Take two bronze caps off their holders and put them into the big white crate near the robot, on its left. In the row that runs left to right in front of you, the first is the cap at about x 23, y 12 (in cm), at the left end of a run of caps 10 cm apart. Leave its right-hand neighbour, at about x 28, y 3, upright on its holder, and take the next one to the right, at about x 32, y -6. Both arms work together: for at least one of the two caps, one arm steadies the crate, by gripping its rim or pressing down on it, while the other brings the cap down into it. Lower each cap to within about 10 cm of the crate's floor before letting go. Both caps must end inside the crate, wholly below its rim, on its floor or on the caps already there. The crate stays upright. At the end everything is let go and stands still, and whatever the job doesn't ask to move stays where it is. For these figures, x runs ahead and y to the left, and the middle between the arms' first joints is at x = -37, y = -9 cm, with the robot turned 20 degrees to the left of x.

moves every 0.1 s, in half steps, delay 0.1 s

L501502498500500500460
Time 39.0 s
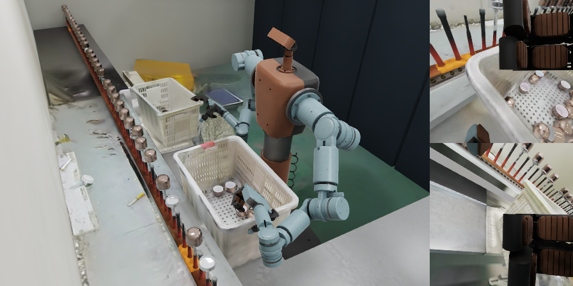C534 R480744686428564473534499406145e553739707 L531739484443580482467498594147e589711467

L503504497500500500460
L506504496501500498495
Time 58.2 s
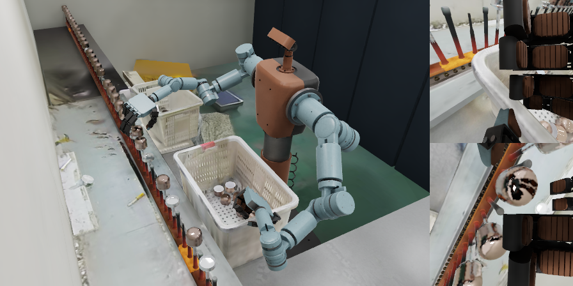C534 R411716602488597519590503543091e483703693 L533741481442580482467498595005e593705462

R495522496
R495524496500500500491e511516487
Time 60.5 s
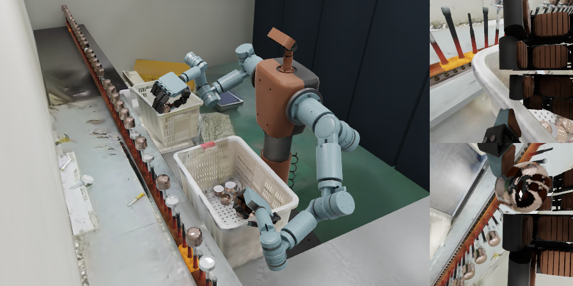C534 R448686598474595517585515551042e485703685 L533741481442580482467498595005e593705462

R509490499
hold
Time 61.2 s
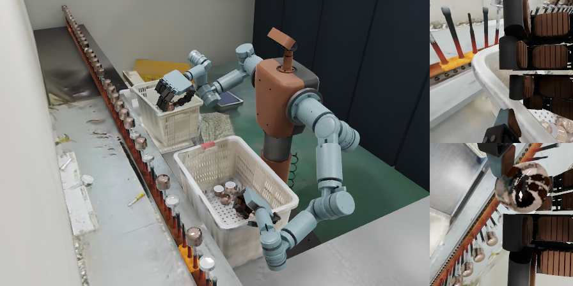C534 R452684596472595516584516553042e485701683 L533741481442580482467498595005e593705462

R549562444517482496490e506496479
R564582432521478495490e510496474
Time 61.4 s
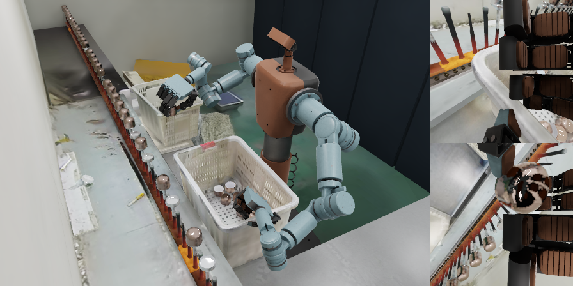C534 R455689592472594520581512558042e485701682 L533741481442580482467498595005e593705462

R579602427526474493490e512496468
R591618430529472492490e514494464
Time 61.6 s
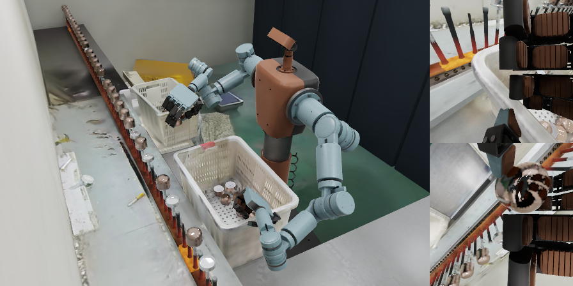C534 R463699584472593525575505566042e486701679 L533741481442580482467498595005e593705462

R600632435531470491490e517494461
R602642447533472491490e521496457
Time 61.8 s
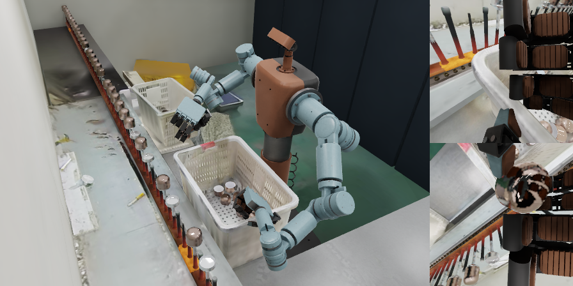C534 R473712577472590532568495574041e488700675 L533741481442580482467498595005e593705462

R603648460533474491490e525496456
R600652474535476492490e529496453
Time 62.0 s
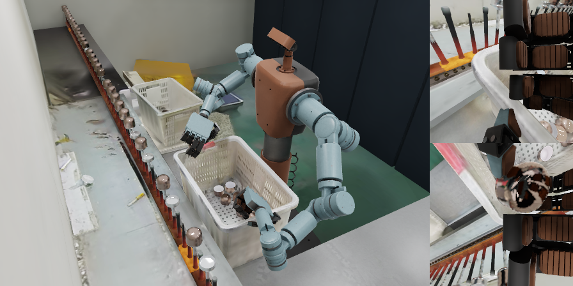C534 R484728572471587540559483579041e490700671 L533741481442580482467498595005e593705462

R590650489535480492490e531496452
R579644500532484495490e534498455
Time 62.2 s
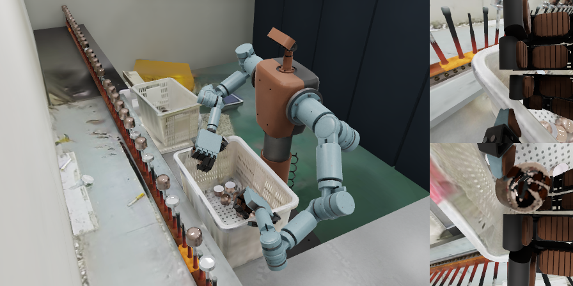C534 R497748569470581551550468580041e494699665 L533741481442580482467498595005e593705462

R565636510529488498490e536498456
R547626516525492501490e537498459
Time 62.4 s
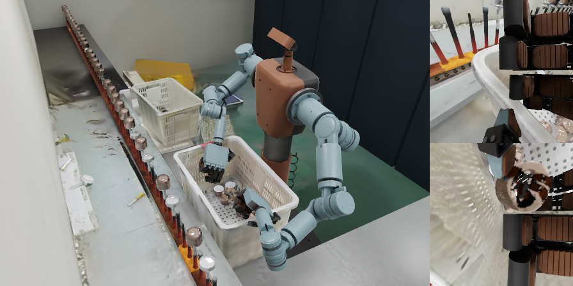C534 R502759570469577556547461579041e497699661 L533741481442580482467498595005e593705462

R530612518521494506490e539500459
R513596516518496509490e540500462
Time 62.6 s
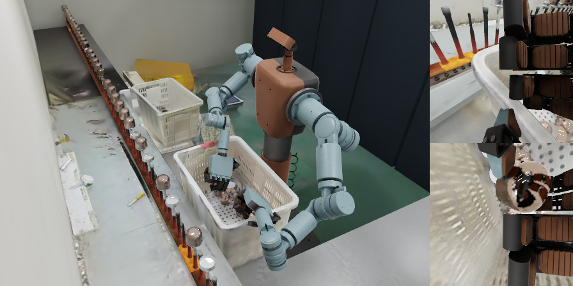C534 R507772571466571562545454577041e501699657 L533741481442580482467498595005e593705462

R501580513515498510490e541500464
R490564509510500512490e539502470
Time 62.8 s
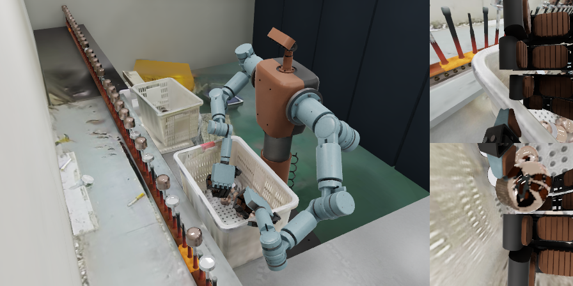C534 R508784573463565567546451574042e506699652 L533741481442580482467498595005e593705462

R482548502506500513490e535502475
R479534498504500512490e532500478
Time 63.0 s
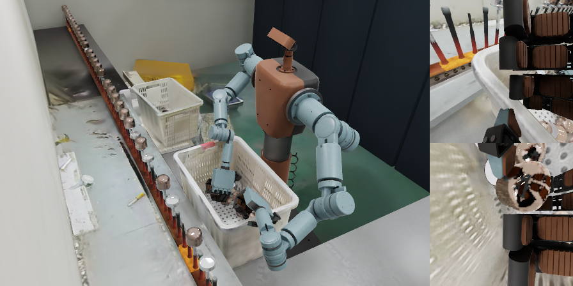C534 R506788574460562568548451573041e509699650 L533741481442580482467498595005e593705462

R478524496500500511490e526500482
R481516493500498511490e522502487
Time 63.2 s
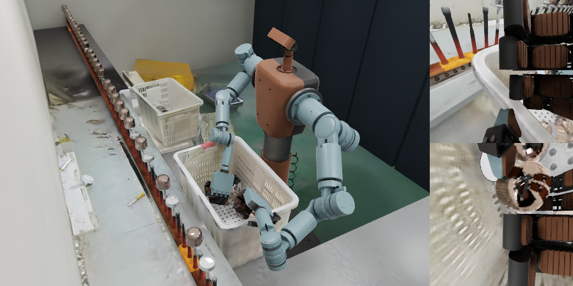C534 R504791574458560568550452573041e512699648 L533741481442580482467498595005e593705462

R485508494499500508490e517502489
R493504495e508500495
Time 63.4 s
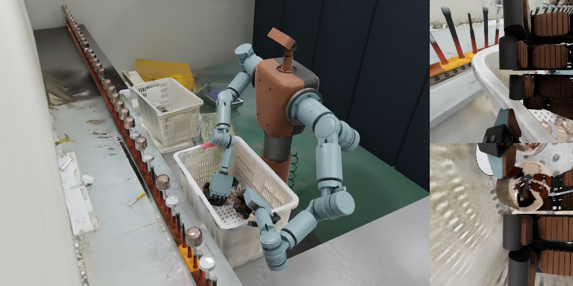C534 R502793573455558568551454573041e514699647 L533741481442580482467498595005e593705462

R494502498e503500497
R498500499
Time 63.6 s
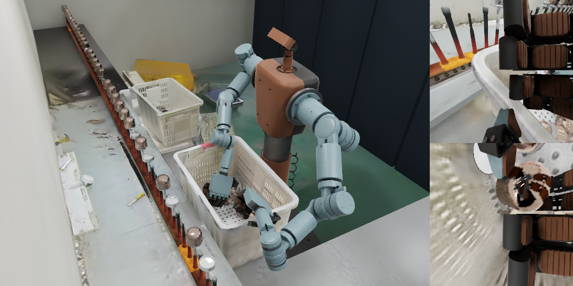C534 R502793573455558568552455573041e515699646 L533741481442580482467498595005e593705462

hold
hold
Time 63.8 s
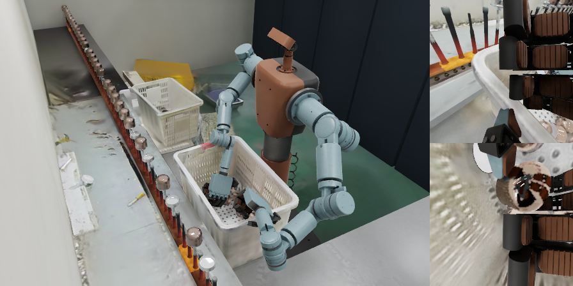C534 R501793572455558568552455573041e515699646 L533741481442580482467498595005e593705462

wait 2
R500500500501500503540
R500500500502500501540
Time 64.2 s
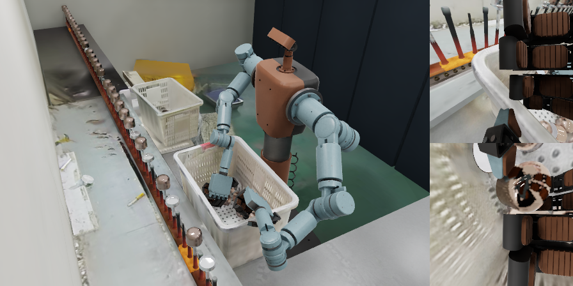C534 R502793572455558568552455573042e515699646 L533741481442580482467498595005e593705462

R502500501500500500540
R502502501498500499509
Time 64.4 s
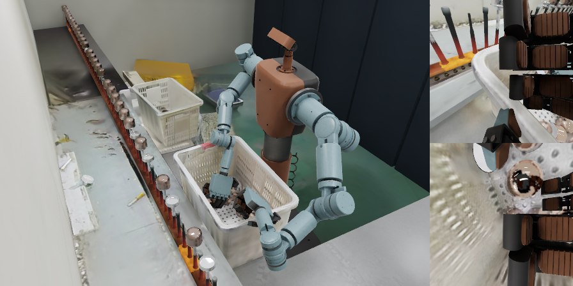C534 R502793572455558568552455573071e515699646 L533741481442580482467498595005e593705462

hold
hold
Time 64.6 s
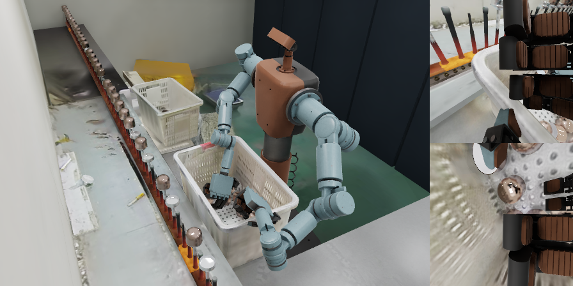C534 R502793572454558567552455573076e515699646 L533741481442580482467498595005e593705462

hold
hold
